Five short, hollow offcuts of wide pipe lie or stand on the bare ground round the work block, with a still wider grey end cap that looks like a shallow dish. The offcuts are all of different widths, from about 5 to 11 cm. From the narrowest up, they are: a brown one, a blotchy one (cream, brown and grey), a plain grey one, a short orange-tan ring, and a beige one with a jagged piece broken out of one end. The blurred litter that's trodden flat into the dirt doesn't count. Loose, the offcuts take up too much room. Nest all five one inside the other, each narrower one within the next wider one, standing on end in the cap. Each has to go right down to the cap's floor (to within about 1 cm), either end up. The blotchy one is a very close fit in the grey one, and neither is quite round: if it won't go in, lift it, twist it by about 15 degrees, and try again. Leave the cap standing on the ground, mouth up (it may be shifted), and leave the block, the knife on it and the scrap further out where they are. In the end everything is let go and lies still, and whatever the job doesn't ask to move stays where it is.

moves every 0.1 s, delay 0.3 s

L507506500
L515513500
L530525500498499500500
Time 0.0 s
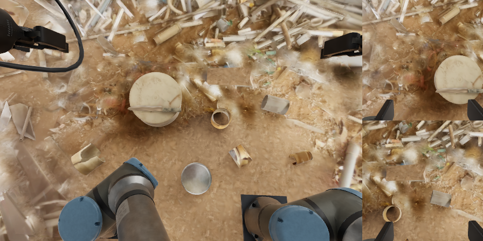C570 R589595318502589546600500495087 L424593327505589546600498493088

L539532500497497500500
L547538499495496500500
L547540499494495501500
L549541499493495501500
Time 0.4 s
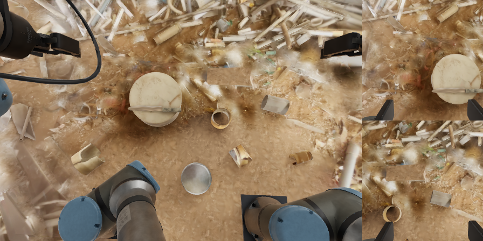C570 R589595318502589546600500495087 L433601327504590544600498495088

L549541499494495500500
L550541499493495500500
L550542499493495500500
L551543500492494500500
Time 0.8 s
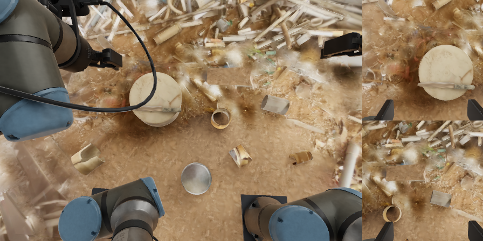C570 R589595318502589546600500495087 L450615326501593537600499501088

L551544499493494500500
L552544499493494500500
L552545498493494500500
L552545499492494499500
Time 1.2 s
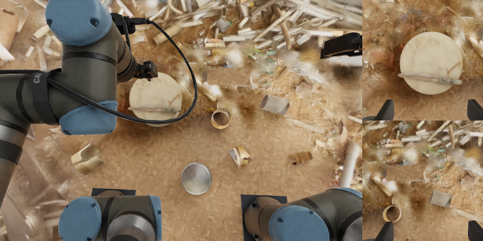C570 R589595318502589546600500495087 L469631326498596529600499509088

L552545499492494499500
L552544500493495499460
L553545500493495499460
L552546500493495499460
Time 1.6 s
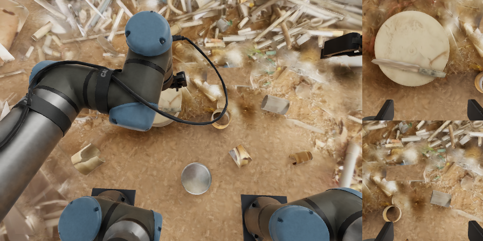C570 R589595318502589546600500495087 L487647325497598519599500516088

L552546500494494499465
L551547499494495499480
L551548500494495498489
L548549500495496498500
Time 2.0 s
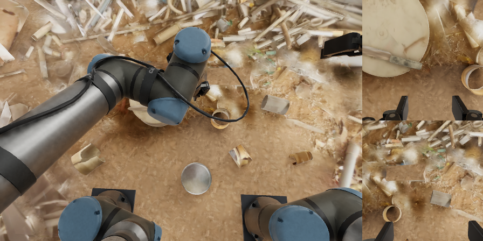C570 R589595318502589546600500495087 L506664324497599510597501523047

L547550500496496499500
L540547500
L534544500
L521532500
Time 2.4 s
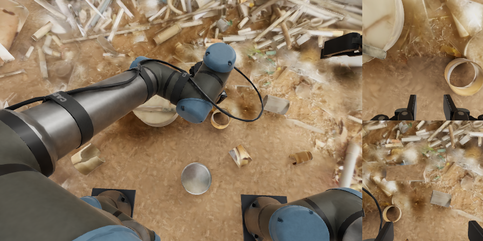C570 R589595318502589546600500495087 L522680324498600504596501528036

L514524500
L506511501
L503505501
hold
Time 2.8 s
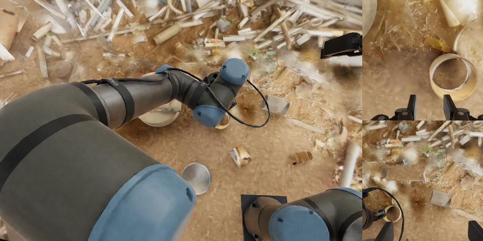C570 R589595318502589546600500495087 L533695324498600503596501529036

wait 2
L501505501
L500511502501500500500
L500522503
L499528502502500500500
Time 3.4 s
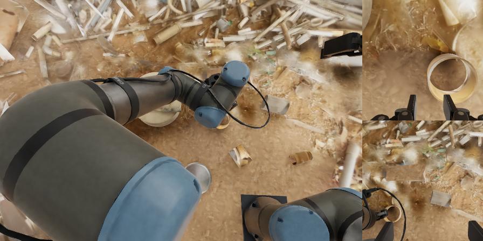C570 R589595318502589546600500495087 L534696324498600503596501529036

L499532501
L498532501
L498529501
L498526501
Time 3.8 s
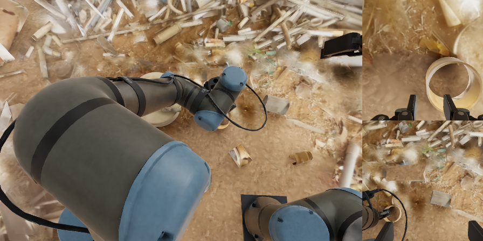C570 R589595318502589546600500495087 L534704325498600504596500529036

L498519501
L499514500
L499506500500500501464
L499503499500500501464
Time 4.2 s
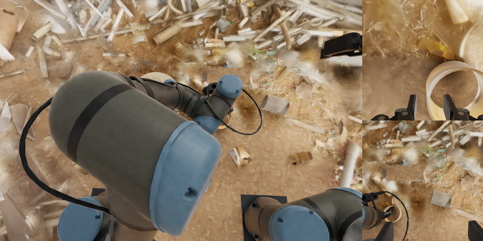C570 R589595318502589546600500495087 L534714326499600505596500529036

L499500500500500500465
L500500499500500500480
L499500499500500500495
L499500500500500500495
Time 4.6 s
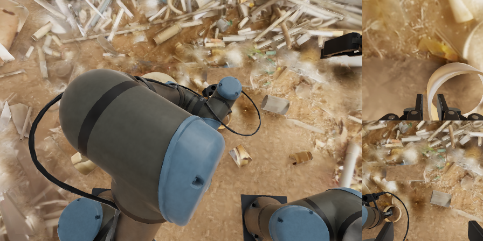C570 R589595318502589546600500495087 L534716326498600505596501529006

L500500500500500500495
L499491497
L498482495
L495466482
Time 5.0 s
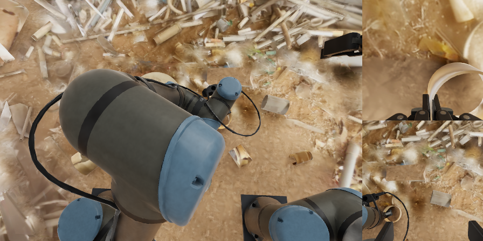C570 R589595318502589546600500495087 L534716326498600505596501529006

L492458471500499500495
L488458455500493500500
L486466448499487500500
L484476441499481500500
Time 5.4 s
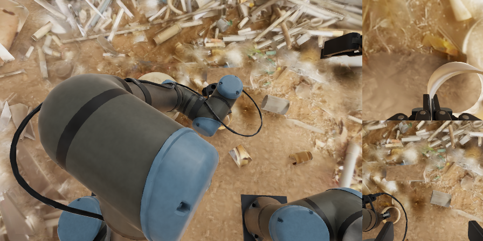C570 R589595318502589546600500495087 L532708322498600505596501529002

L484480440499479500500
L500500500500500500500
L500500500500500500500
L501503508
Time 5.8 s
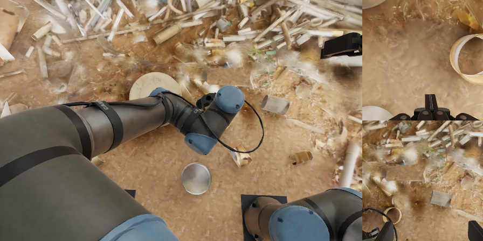C570 R589595318502589546600500495087 L527696303497600503589501545000

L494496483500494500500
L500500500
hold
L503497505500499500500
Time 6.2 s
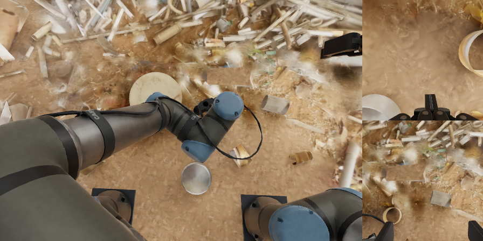C570 R589595318502589546600500495087 L526696300497600503588501548000

L505493510500498500500
L511486521500495499500
L513482527501493498500
L517483534501492498500
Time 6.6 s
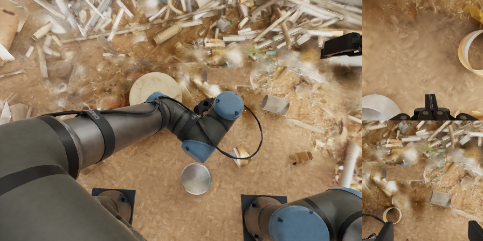C570 R589595318502589546600500495087 L526695301497600503587501548000

L517486535501492498500
L515501531500494499536
L511514524500495499536
L506520513500498500536
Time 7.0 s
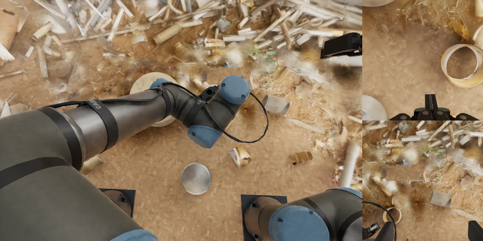C570 R589595318502589546600500495087 L532689311499600504583499555000

L503515507501499500523
L500507502501500500511
L500504500
hold
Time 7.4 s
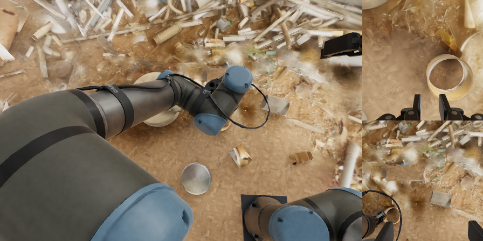C570 R589595318502589546600500495087 L535693319499600504580498560037

hold
hold
L500507500
L500513500
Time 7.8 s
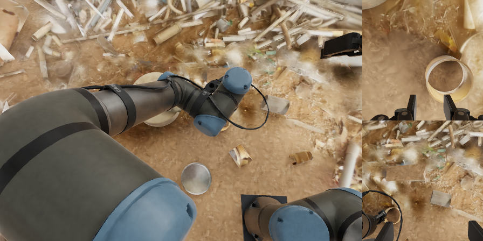C570 R589595318502589546600500495087 L535694319500600505580497560037

L500524501
L500530501499500501500
L499535501
L499534502
L500530502
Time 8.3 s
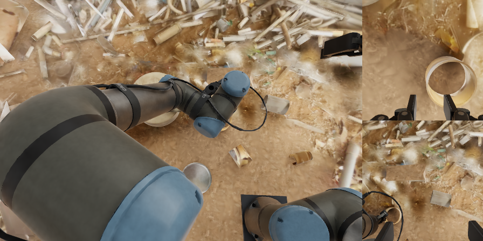C570 R589595318502589546600500495087 L536700319499600505580498560037

L499528502
L499520501
L499514501
L499506500500500500464
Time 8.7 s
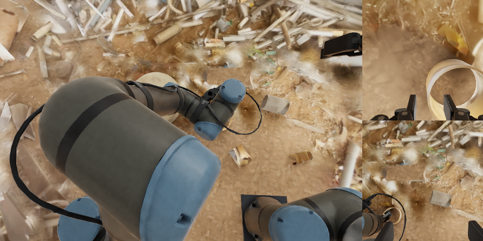C570 R589595318502589546600500495087 L536712320499600504580498560037

L499503500500500500464
L499500500500500500464
L499500501500500500480
L499500501500500500495
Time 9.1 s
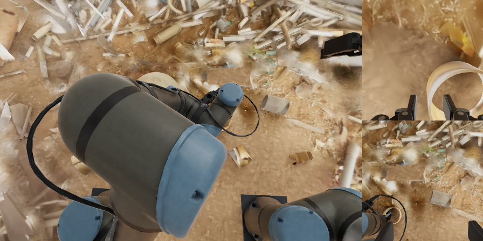C570 R589595318502589546600500495087 L535716320499600504580498560021

L500500501500500500495
L500500500500500500495
hold
L499491498
L499483496
L495467485
L493459475
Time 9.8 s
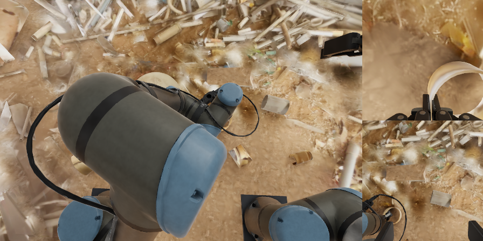C570 R589595318502589546600500495087 L535716320499600504580499560005

L488458461500496500495
L487464454499492500495
L484474446499488500495
L484478444499486499495
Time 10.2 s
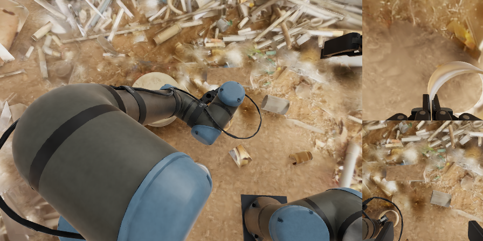C570 R589595318502589546600500495087 L532703312499600504579499561005

L482486441499485499495
L482488441498484499495
L482493440498483500495
L482495441499483500495
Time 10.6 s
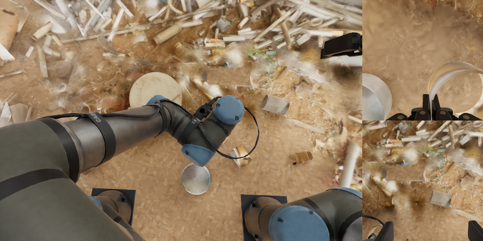C570 R589595318502589546600500495087 L526695292499600502568499574005

L482500441499484500495
L482502442499485499495
L485507448499488499495
L487510454499491499495
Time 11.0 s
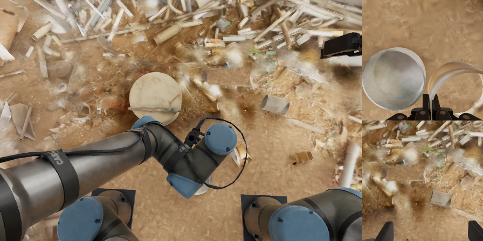C570 R589595318502589546600500495087 L520693273498600500553501585005

L491512470500496500495
L494512481
L498507493
L499503496
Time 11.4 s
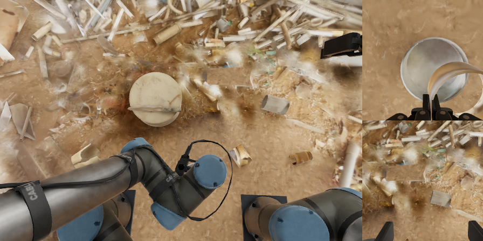C570 R589595318502589546600500495087 L514696254499600498539502592005

hold
hold
L497501499
L493502499502500500495
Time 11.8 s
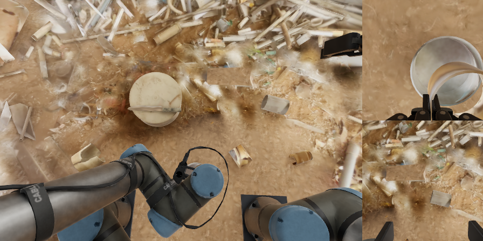C570 R589595318502589546600500495087 L513698252499600499540501592005

L487507498503500500495
L484510497504500501495
L487517497
L493522499
L497526500
L498526501
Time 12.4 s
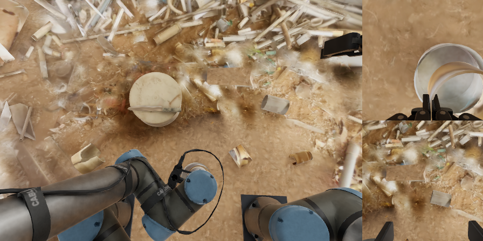C570 R589595318502589546600500495087 L508702251498600503540498592005

L499523501
L499520501
L499514500
L499509500
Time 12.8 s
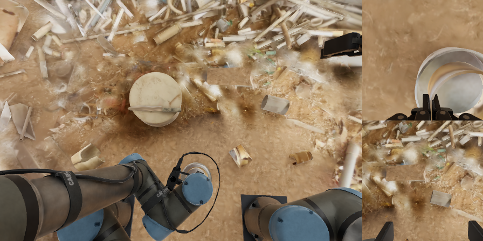C570 R589595318502589546600500495087 L507711251498600503540498592005

L500504500500500500514
L500502500500500500509
L500500500500500500509
hold
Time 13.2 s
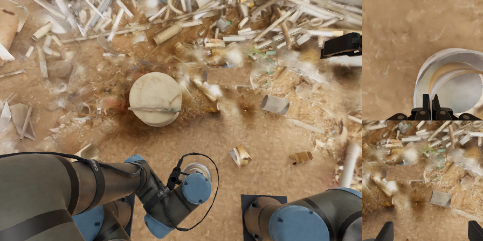C570 R589595318502589546600500495087 L507715251498600503540498592005

hold
hold
hold
R505508498 L500490500
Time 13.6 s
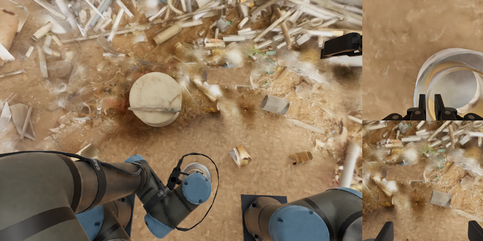C570 R589595318502589546600500495087 L507715251498600503540498592014

R509516496500499500500 L500480499
R518531492501492500500 L499461505
R523539490503485500500 L498449511
R528545488504479500500 L494440523
R527544488504477501500 L490440529
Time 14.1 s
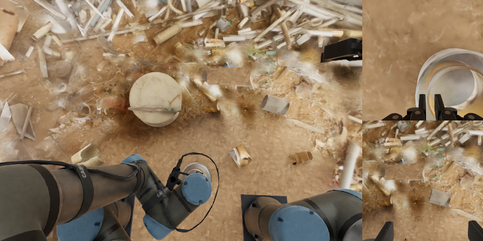C570 R591599317502589546600500496087 L507710251498600502540499592014

R526544489504475501500 L487441535
R526545489504474501500 L487442536
R526545488504473502500 L486444538499500499500
R527545488504473502500 L486445539
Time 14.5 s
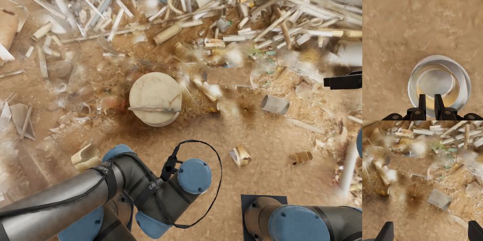C570 R601616312487586549597500526087 L503687260498600503540498592014

R527546488504472503500 L485446540
R527547488504471503500 L485446540
R527548486503470504500 L484446541
R528548487504470504500 L484446541499500499500
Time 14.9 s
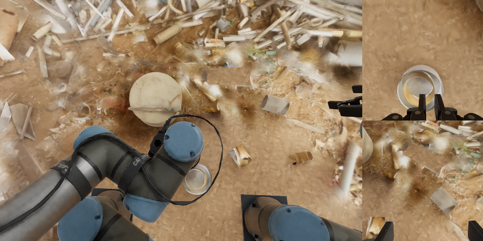C570 R611633308468583545582500557087 L498667274499600502540499592014

R528549487503470504500 L484447541
R528549487503471504500 L484448541
R528549486502471504490 L484448542
R529550485502471505490 L484449541
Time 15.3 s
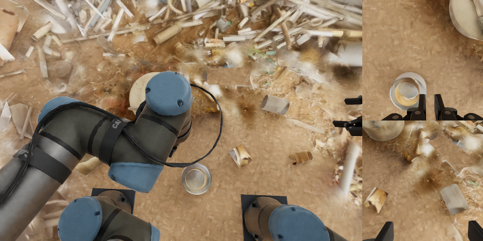C570 R621651303449580533554500584087 L493647289500600501540500592014

R529552485501471505490 L485453538
R528553485501471505500 L486459533
R528555485500472504500 L490470524
R528555485500473505500 L493479516
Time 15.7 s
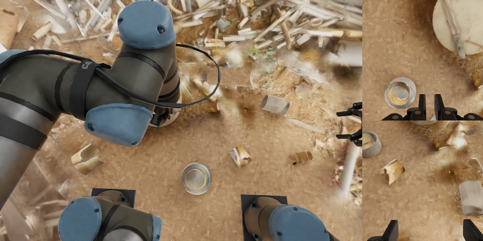C570 R630666298437576516525500597078 L488631302500600501540500592014

R526557485500477504500 L497491507
R525558485500480504500 L499496504
R519556486500487502500
R516552488499492501500
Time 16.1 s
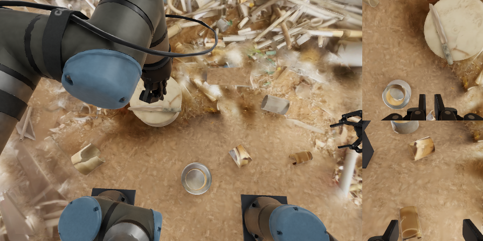C570 R641689292431571490486500599077 L484620310500600501540500592014

R507537491
R503526494
R500511497
R500506498
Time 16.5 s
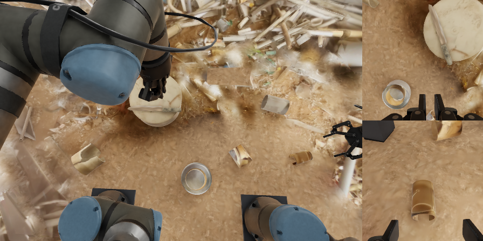C570 R647708288431570481474500596077 L484620311500600500540500592014

hold
hold
R497505498
R493510497500499500500
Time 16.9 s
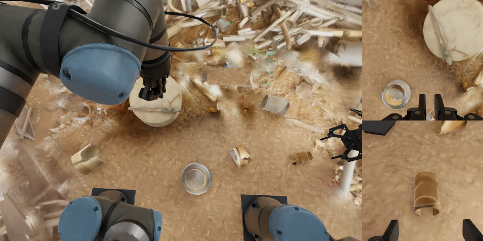C570 R647710287431570481474500596077 L484620311500600501540500592014

R487517495
R483521495
R480524494
R479523495
R481521495
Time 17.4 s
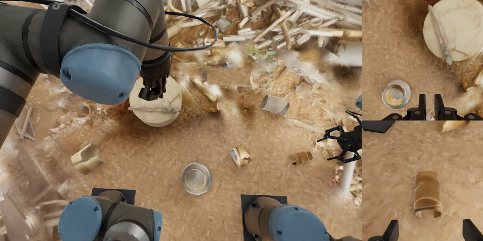C570 R644714286432570481473500596077 L484620311500600501540500592014

R483518495
R488513496
R491509497
R496504499500499500460
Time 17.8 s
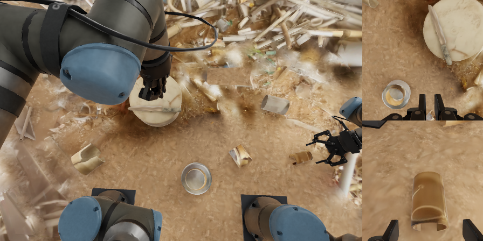C570 R637723284432570480473500596077 L484620311500600501540500592014

R498502500500499500460
R499500500500499500460
R500500500500500500460
R500500500500500500460
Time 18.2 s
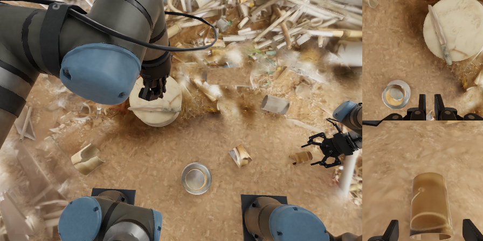C570 R634725283432570480472500596062 L484620311500600501540500592014

R500500500500500500460
R496490500500500500460
R493481499
R480462497
